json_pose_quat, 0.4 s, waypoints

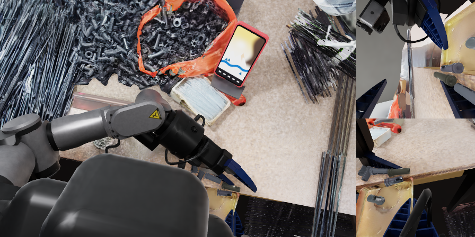R 74 -211 -14, 84 7 -54, -6 -97 -22, 4. L 153 -206 61, -42 -84 -34, 3 36 -93, 101. Camera 122 -65 1032, 15 3 -99, 20 -98 0
{"right": {"position": [0.074, -0.211, -0.014], "rotation": [0.082, -0.873, 0.080, -0.475], "gripper": 0.004}, "left": {"position": [0.153, -0.206, 0.061], "rotation": [0.167, -0.133, -0.807, 0.551], "gripper": 0.101}}

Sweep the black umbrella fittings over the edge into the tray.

{"right": {"position": [0.073, -0.188, -0.015], "gripper": 0.000}, "left": {"position": [0.139, -0.204, 0.060], "rotation": [0.185, -0.106, -0.810, 0.547], "gripper": 0.102}}
